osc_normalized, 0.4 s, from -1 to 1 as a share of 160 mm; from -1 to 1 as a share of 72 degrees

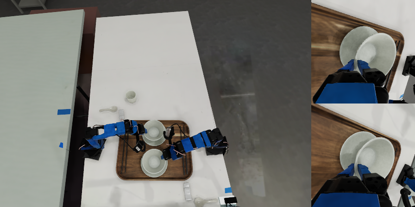R -75 -39 91, -13 47 -87, -24 84 49, 4. L 60 33 90, 10 -47 -88, 18 -86 48, 4. Camera -197 -26 912, 46 1 -89, -2 -100 -2

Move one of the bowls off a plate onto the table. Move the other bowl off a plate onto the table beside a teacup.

[-0.171, -0.048, 0.001, 0.004, 0.001, 0.047, 1.00, 0.177, 0.054, -0.002, -0.012, -0.003, 0.057, 1.00]
